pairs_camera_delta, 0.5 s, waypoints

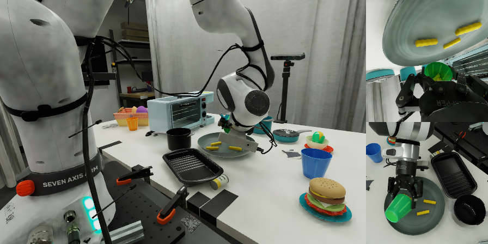R 222 36 814, 6 26 96, -94 -30 14, 79. Camera 337, -6 -96 -26

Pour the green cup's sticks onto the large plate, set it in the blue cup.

position x=-5 y=-2 z=-1 rotation rx=+0.1 ry=-0.6 rz=-1.4 grip=-40
